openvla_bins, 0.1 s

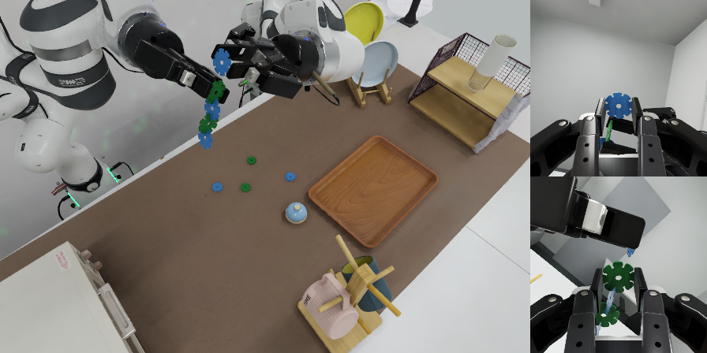R -71 -115 461, 69 56 -45, -54 -1 -84, 32. L -47 -148 444, -63 27 -73, -61 -76 25, 32. Camera 957, -1 -55 -83

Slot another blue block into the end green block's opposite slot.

128 128 128 128 128 128 0 128 129 128 128 128 128 0
